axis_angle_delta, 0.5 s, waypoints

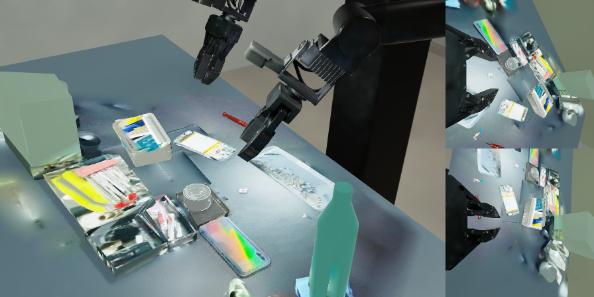R 157 -235 124, 49 7 -87, 12 -99 -2, 28. L 236 88 107, 52 -26 -81, -58 -81 -11, 79. Camera 769 901 733, -43 -72 -54, -86 51 1

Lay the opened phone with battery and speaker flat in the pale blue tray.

right position: -11.4 -0.9 -5.2; rotation: -0.15 0.99 -0.01 26.9; gripper: 2.7
left position: -3.8 -14.4 -6.4; rotation: 0.38 0.53 -0.76 33.7; gripper: 7.9
